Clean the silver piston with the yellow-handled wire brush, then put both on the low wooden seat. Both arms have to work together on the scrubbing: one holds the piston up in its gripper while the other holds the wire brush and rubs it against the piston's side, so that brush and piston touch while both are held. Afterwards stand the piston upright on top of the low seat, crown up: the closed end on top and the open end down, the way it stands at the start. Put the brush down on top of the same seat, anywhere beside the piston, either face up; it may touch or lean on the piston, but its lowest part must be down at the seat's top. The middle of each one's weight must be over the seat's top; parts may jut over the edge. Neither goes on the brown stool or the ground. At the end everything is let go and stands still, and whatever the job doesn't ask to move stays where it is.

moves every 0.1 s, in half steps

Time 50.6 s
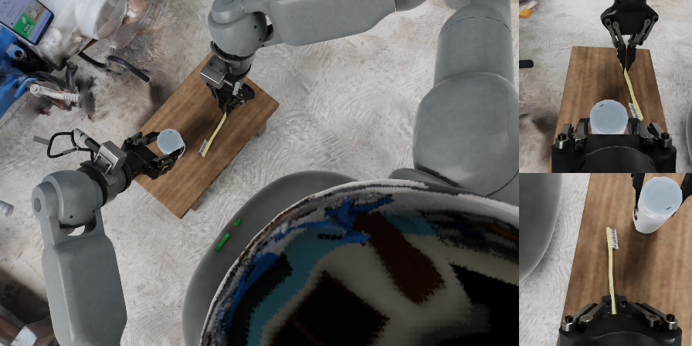C580 R483765327486596477414500551006e577662351 L456754312540577549577500437049e444703185

R504514499 L497510500
R504514499 L497510500
R503510500 L497508500
R501504499 L497506500
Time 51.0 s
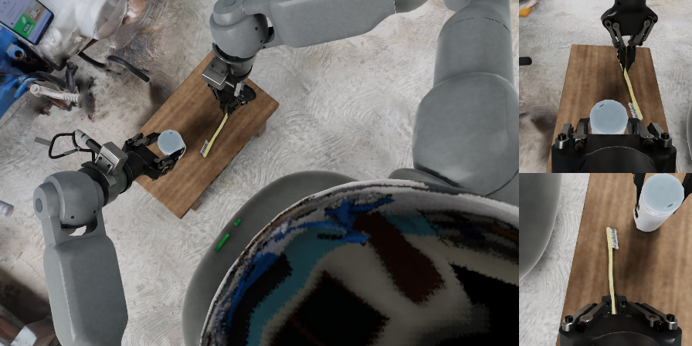C580 R484766327486596477414500551006e577662351 L456755312540577549577500437049e444703185

L497504500
hold
hold
L496502501
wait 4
R500500500500500500526 L499500501500500500530
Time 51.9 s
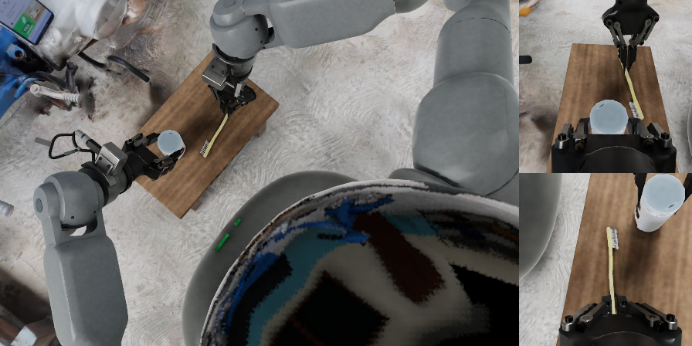C580 R484767327486596477414500551008e577662351 L455756312540577549577501437050e444703185

R500500500500500500526 L500500500500500500530
R500500500500500500521 L500500500500500500525
R500500500500500500507 L500500500500500500508
hold
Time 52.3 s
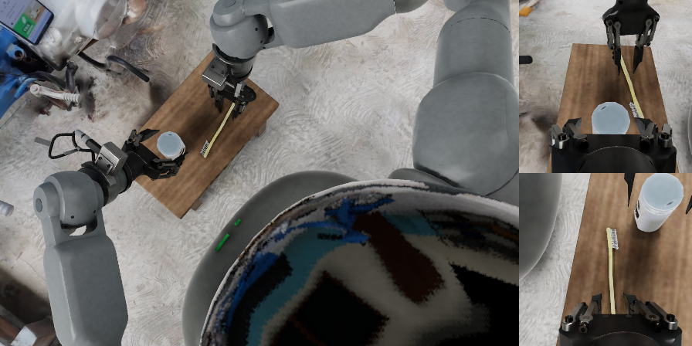C580 R484767327486596477414500551031e577662351 L455756312540577549577501437077e444703185

hold
hold
hold
R503490503500500500514 L495490494500500500519
R502478506500500500514 L491482487500500500519
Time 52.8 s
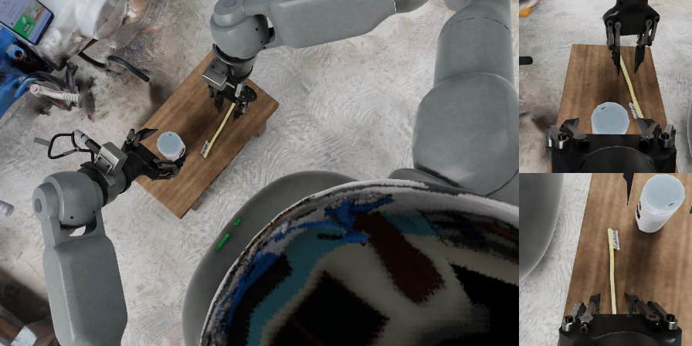C580 R484766327487596477414500550038e578662351 L455755312540577549577501437088e444702184

R505448514500500500510 L478460472500498500513
R507426520 L470442463
R510410526 L463428455
R513404526 L462422454
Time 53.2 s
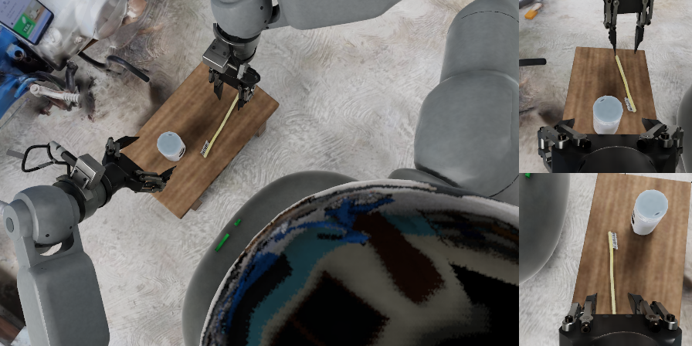C580 R486751330487596477413501550044e581656353 L449743303540578549578500437096e439699178

R508418525 L465434461
R506436522 L475450469e464464468
R504466510 L490474482e471474480
R500488506 L492494494
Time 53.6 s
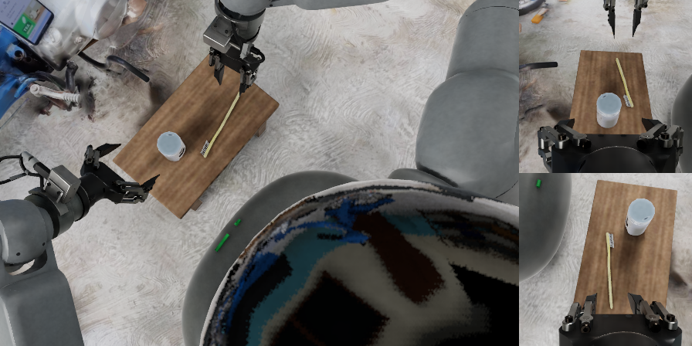C580 R487740333487596477414500550044e584651353 L444735299539577550578501437096e434693173

L504502499
hold
hold
hold
